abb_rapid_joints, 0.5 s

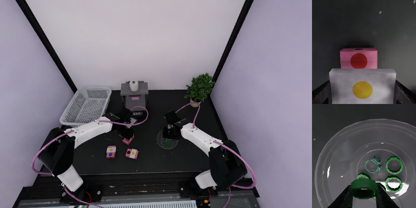R joints 25 84 53 -40 -5 31, 278 -158 78, 27 22 -94, -5 -97 -24, 21. L joints -35 100 69 -43 1 -2, 303 88 71, 22 -17 -96, -55 -84 3, 53. Camera -113 -54 847, 65 -4 -76, -4 -100 2
T_ROB_R: MoveAbsJ [25.3,83.9,53.0,-39.5,-5.4,30.9], vmax, fine, tool0;
T_ROB_R: g_MoveTo 21.4;
T_ROB_L: MoveAbsJ [-35.5,99.7,69.2,-43.2,0.9,-2.4], vmax, fine, tool0;
T_ROB_L: g_MoveTo 53.4;

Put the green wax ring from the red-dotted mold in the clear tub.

T_ROB_R: MoveAbsJ [26.4,89.2,53.0,-39.5,-1.9,36.5], vmax, fine, tool0;
T_ROB_R: g_MoveTo 15.8;
T_ROB_L: MoveAbsJ [-35.7,99.3,68.5,-44.9,-0.4,-3.8], vmax, fine, tool0;
T_ROB_L: g_MoveTo 46.8;
